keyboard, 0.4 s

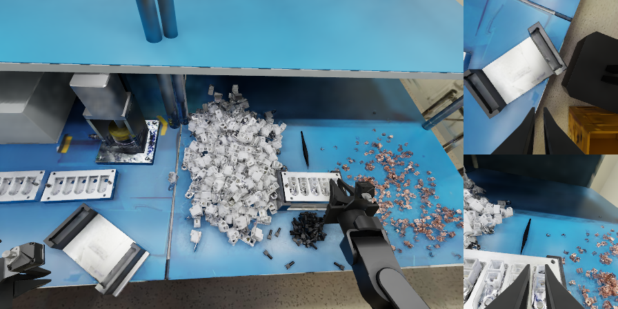R 298 474 208, 2 28 96, 99 -16 3, 16. L -273 420 1, 31 94 14, 41 0 -91, 9. Camera 553, 7 86 51, 100 -8 0

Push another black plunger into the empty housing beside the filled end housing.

R> a20 r5 s24 k6 q3 l10 z5
